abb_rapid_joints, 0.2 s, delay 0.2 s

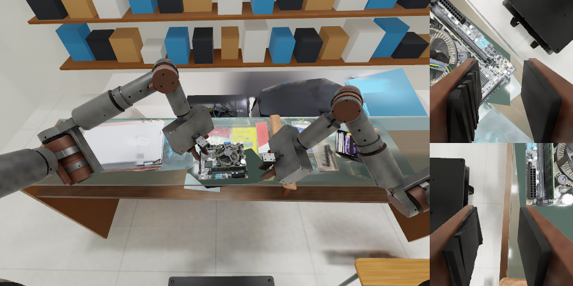R joints -61 70 72 -113 57 109 -35, 483 -145 126, -1 46 -89, 100 3 1, 25. L joints -142 -89 145 -81 -62 98 58, 548 59 135, -23 -25 -94, -72 69 0, 25. Torso joints 534. Base. Head 0 51. Camera 155 -1 683, 62 2 -78, -1 -100 -3
T_ROB_R: MoveAbsJ [-60.7,70.0,71.7,-113.1,57.4,108.7,-35.5], vmax, fine, tool0;
T_ROB_R: g_MoveTo 24.6;
T_ROB_L: MoveAbsJ [-141.9,-89.0,145.4,-80.8,-61.9,97.9,58.0], vmax, fine, tool0;
T_ROB_L: g_MoveTo 25.4;
Set_torso [533.9];
Set_base [0.0,0.0,0.0];
Set_head [0.0,51.5];

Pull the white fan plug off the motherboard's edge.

T_ROB_L: g_MoveTo 25.2;
Set_base [19.3,1.1,0.0];
Set_head [0.0,51.4];
